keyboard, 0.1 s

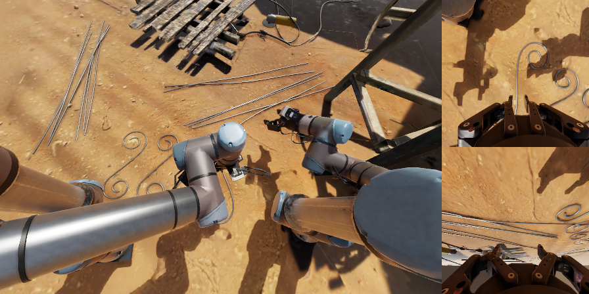R 262 628 421, -49 62 61, -78 1 -63, 87. L 40 663 173, 0 100 -1, -93 -1 -38, 31. Camera 788, 3 92 38, 100 -3 0

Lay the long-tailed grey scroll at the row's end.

L> x1
